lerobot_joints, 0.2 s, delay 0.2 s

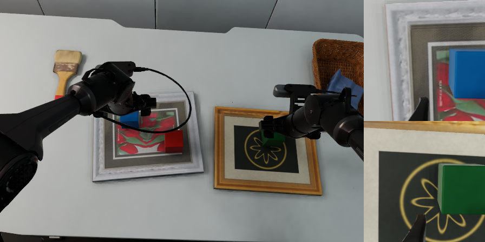R joints -2 93 -52 -3 41 3, 319 -307 113, 19 0 -98, 0 -100 0, 86. L joints -32 113 -78 10 49 -43, 366 108 113, 19 3 -98, 7 -100 -1, 86. Camera 3 1 852, 42 -5 -91, 0 -100 6
{"right_j1.pos": -1.8, "right_j2.pos": 92.7, "right_j3.pos": -52.1, "right_j4.pos": -3.2, "right_j5.pos": 40.9, "right_j6.pos": 3.0, "right_grip.pos": 86, "left_j1.pos": -32.5, "left_j2.pos": 113.4, "left_j3.pos": -78.2, "left_j4.pos": 9.7, "left_j5.pos": 48.9, "left_j6.pos": -43.2, "left_grip.pos": 86}

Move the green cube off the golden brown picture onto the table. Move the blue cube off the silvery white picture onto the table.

{"right_j1.pos": -1.8, "right_j2.pos": 92.7, "right_j3.pos": -52.1, "right_j4.pos": -3.2, "right_j5.pos": 40.9, "right_j6.pos": 3.0, "right_grip.pos": 85, "left_j1.pos": -32.8, "left_j2.pos": 113.7, "left_j3.pos": -78.7, "left_j4.pos": 9.9, "left_j5.pos": 48.4, "left_j6.pos": -43.6, "left_grip.pos": 85}
